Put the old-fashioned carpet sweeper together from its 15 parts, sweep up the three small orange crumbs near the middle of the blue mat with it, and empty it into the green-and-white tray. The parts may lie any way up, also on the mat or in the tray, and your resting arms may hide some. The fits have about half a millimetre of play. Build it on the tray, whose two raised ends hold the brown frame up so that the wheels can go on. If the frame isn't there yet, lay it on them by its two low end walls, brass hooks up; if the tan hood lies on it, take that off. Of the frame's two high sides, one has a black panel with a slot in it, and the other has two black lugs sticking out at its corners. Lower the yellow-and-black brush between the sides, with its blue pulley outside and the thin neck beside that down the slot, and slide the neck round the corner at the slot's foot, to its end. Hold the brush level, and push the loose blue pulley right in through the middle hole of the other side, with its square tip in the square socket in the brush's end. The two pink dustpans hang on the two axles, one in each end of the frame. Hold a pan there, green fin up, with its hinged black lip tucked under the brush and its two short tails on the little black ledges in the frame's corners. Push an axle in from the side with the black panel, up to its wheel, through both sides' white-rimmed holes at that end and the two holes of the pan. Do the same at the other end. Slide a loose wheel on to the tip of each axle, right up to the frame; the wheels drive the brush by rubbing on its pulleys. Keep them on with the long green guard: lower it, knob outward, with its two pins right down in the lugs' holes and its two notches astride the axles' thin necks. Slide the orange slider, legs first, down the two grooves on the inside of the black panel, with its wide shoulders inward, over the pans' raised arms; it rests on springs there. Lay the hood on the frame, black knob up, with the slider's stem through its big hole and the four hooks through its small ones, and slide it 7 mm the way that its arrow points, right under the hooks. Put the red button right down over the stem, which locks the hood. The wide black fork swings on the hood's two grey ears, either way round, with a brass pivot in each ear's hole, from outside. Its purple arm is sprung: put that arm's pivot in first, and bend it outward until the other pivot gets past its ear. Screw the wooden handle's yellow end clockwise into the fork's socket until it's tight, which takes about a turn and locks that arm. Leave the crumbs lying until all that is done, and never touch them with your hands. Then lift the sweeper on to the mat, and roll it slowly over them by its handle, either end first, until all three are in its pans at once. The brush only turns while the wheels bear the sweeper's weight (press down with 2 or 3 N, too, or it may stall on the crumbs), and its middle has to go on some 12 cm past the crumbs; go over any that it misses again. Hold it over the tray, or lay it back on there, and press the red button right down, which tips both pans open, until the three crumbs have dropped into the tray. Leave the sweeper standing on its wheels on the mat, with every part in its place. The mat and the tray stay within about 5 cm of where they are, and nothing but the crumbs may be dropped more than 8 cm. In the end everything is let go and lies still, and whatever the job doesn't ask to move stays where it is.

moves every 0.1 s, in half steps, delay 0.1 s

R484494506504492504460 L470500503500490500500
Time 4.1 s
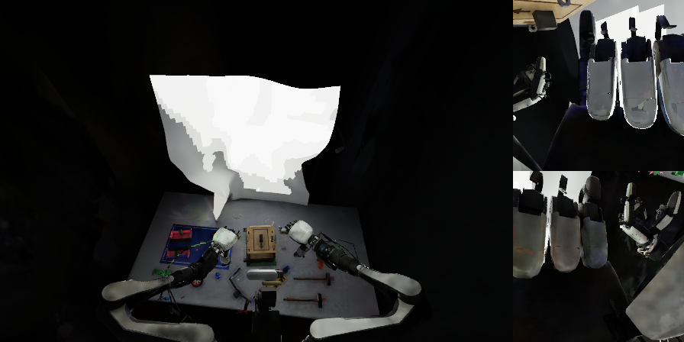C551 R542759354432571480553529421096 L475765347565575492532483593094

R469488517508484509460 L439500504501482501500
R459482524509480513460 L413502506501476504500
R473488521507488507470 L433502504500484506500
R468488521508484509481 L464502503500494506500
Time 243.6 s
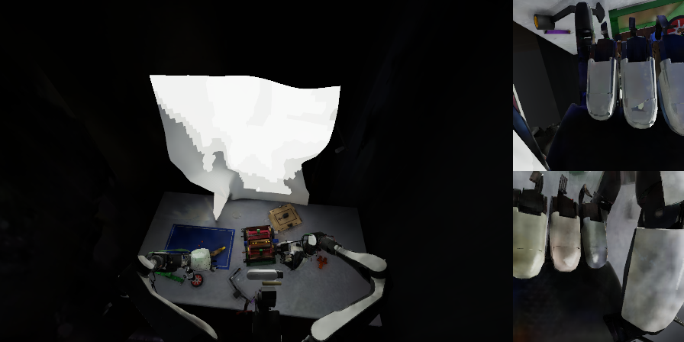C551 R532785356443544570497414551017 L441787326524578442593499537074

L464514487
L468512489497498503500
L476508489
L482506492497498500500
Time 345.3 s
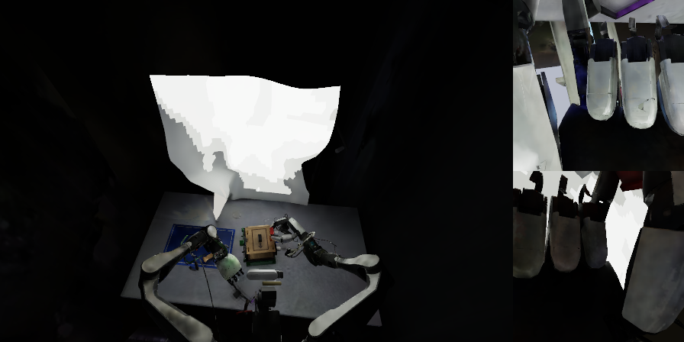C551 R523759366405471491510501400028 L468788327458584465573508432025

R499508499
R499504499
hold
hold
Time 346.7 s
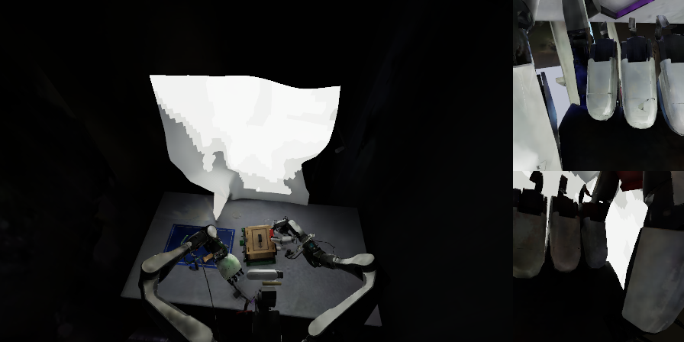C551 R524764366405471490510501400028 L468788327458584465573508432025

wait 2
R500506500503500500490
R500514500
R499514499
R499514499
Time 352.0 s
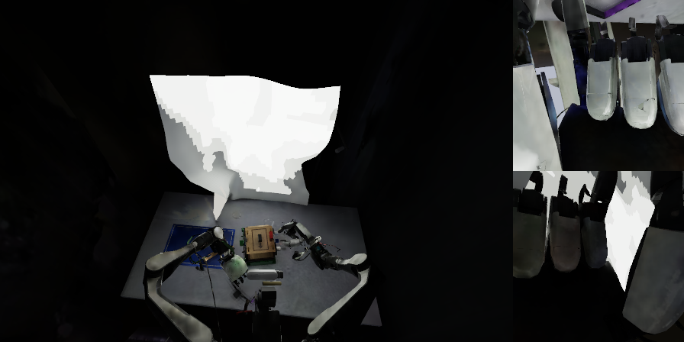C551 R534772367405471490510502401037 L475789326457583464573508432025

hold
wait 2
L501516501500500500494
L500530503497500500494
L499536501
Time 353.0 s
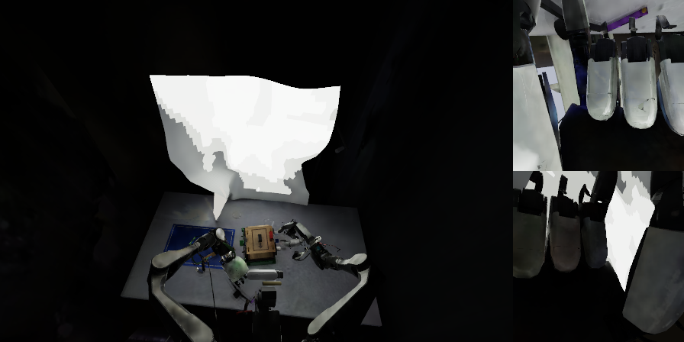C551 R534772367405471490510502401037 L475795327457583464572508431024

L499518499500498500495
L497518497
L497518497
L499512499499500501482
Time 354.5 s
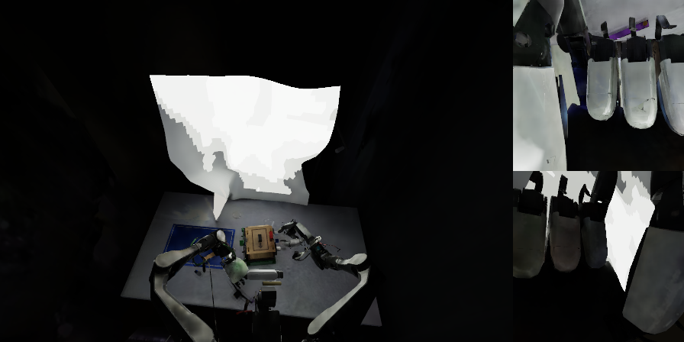C551 R534772367405471490510502401037 L476799326457583464573508432004

L500436503
L501432507
L503456506
L501480504
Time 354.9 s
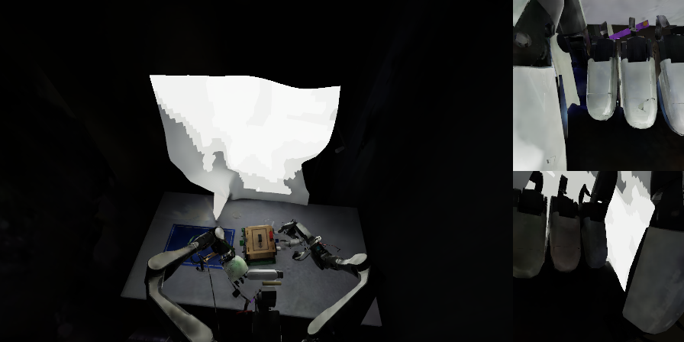C551 R534772367405471490510502401037 L475789326457583464572508432004

L501494504
L503496503
L501496504
L501496504
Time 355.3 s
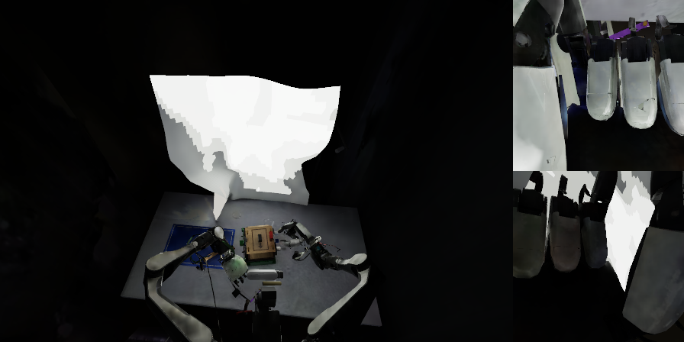C551 R534772367405471490510502401037 L475788326457583464572508431004

hold
hold
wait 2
R521480505499492501507 L506496497494492503500
R542458511496484504507 L509494495487484506500
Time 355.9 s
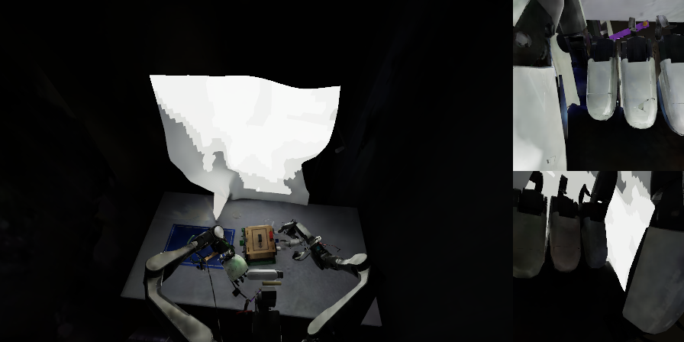C551 R534772366405470488512502401038 L475788326457583463573508432003

R557446521499486501507 L513492496486480505500
R564438529501488501505 L513492496487480506500
R558436523498482504505 L512492492484480506500
R550444519498482504500 L510494493487482506500
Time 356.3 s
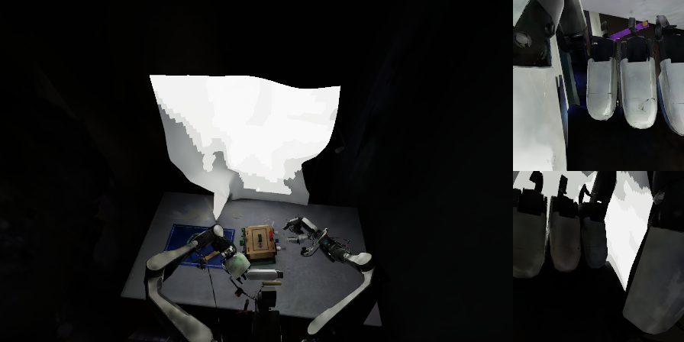C551 R544761367410464476527497404040 L477785324460575448582505443003

R543440520498480507500 L512492492484478506500
R538434515497474508500 L513488491480476508500
R529430517498472510500 L516484491476474509500
R520432517497472511500 L516484491476474509500
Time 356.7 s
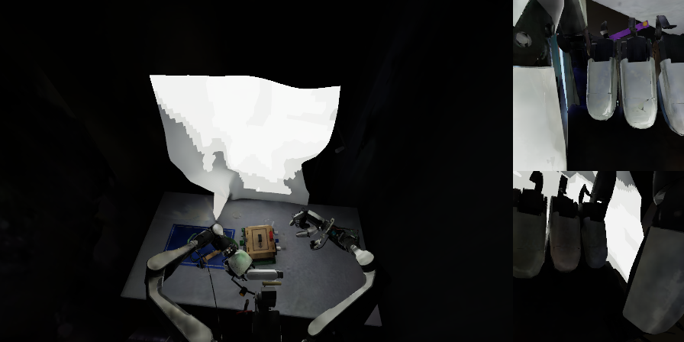C551 R550751368417458464542494410041 L478783322465566434589503455003

R505438512497472511500 L519482491476474509500
R494442508497472511500 L519482491476474509500
R477446505495470513500 L522480494476476509500
R466450501496468514500 L522478494474476507500
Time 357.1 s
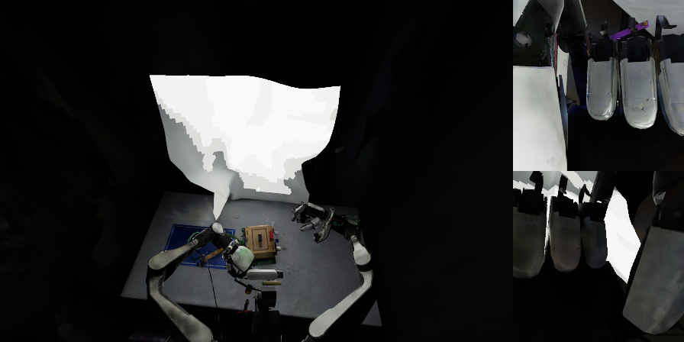C551 R551739369429449451561492421041 L482778320474550418596502471003

R449456498496468514500 L523478495474476504500
R437462496495468515500 L524476497473476506500
R425470492494472514500 L523478498476478506500
R418478488495474513500 L521480500480482505500
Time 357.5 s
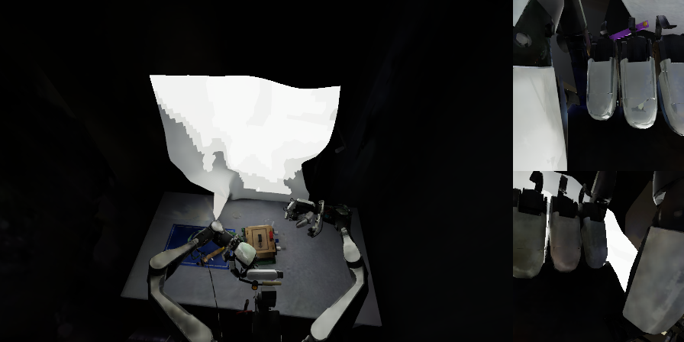C551 R540731367447440439578494438041 L486772319489531406599503489003

R428484487495478510500 L516484499481484503500
R457490491498486507500 L517480501479482503500
R482496498 L521474502474480504500
L525470504471478504500
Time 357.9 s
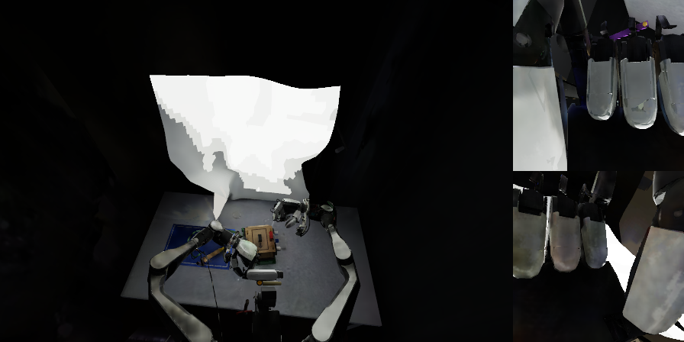C551 R530729365457437436585496447041 L490767319500515401600505501003

R503496503 L525468507470478503500
R501496501 L525468510470478503500
L525470513469480504500
L525468515469480504500
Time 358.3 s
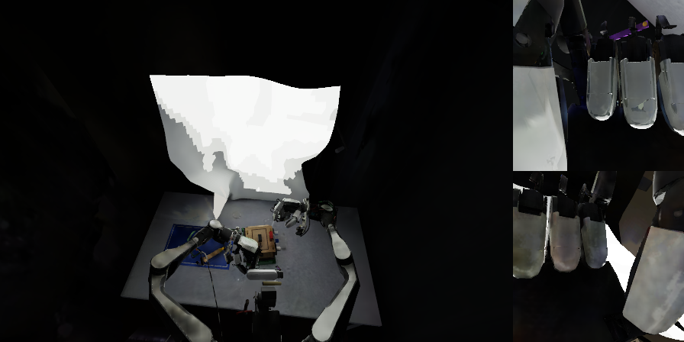C551 R531729365457437436585496447041 L494760321515494401599509514003

L526468517469480501500
L523466520470480500500
L523466522469480501500
L522468524469482501500
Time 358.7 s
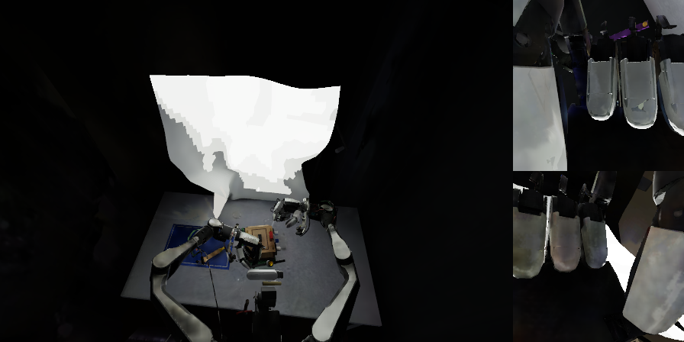C551 R531729365457437436585496447041 L499752324528472408596514525003

L523468528469482499500
L521468532469482499500
L518468535469480499500
L515470538470482497500
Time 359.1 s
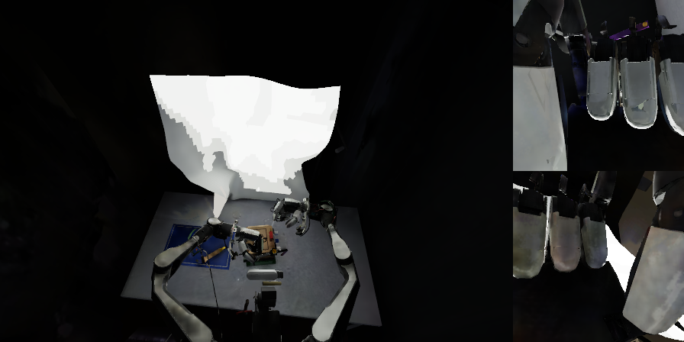C551 R531729365457437436585496447041 L502745329537455419593519532003

L513476535473484497500
L510484529480488499500
L507490523484490501500
L506494522487492501500
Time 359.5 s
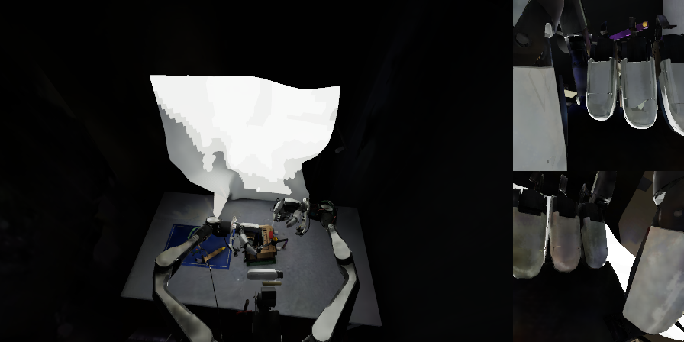C551 R531729365457437436585496447041 L505739336544441433589524538003

L506496519489494499500
L506498516492494500500
L505498514492494500500
L504496513492496500500
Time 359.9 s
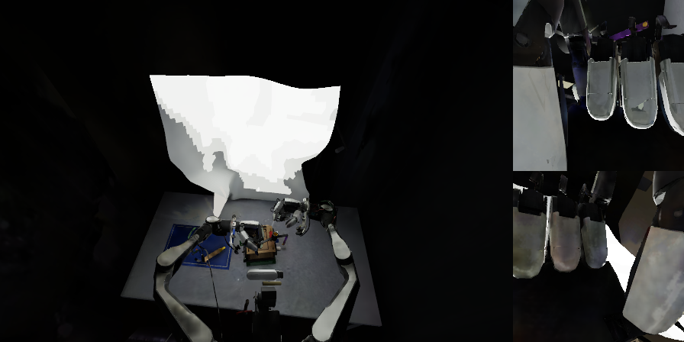C551 R531729365457437436585496447041 L505738339546437438588525539003

L504498513493496501500
L504500510494496500500
L503500506
hold
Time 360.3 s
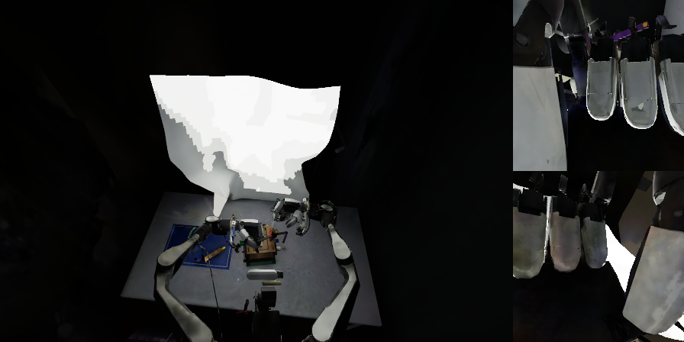C551 R531729365457437436585496447041 L505737341547434442587527541003

L503504500
L503504500
L501504499
hold
hold
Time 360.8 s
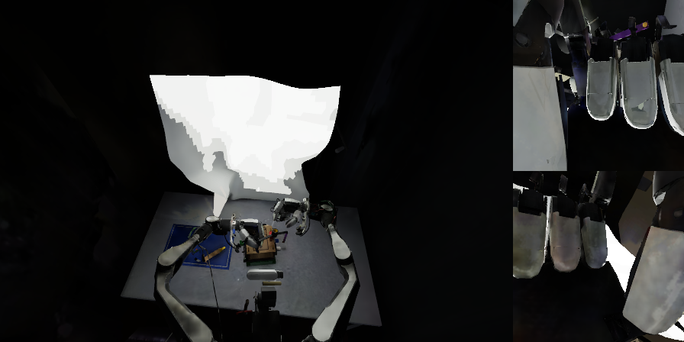C551 R531729365457437436585496447041 L506737341548434442587527541003

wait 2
R488504481500502500496
R479508465
R481506461
R483506464
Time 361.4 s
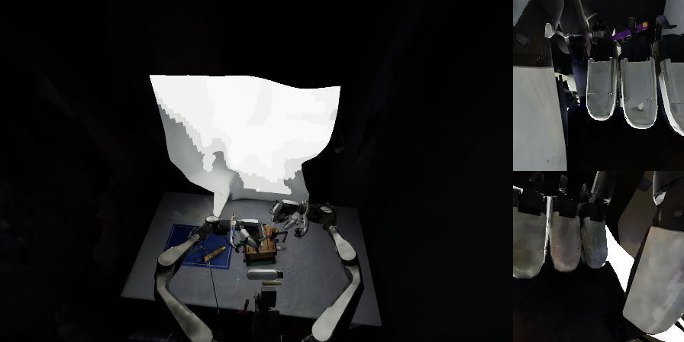C551 R528730361456437435584497446041 L506737341548434442587527541003

R486506470496500501500
R487506474
R490506477
R491504481
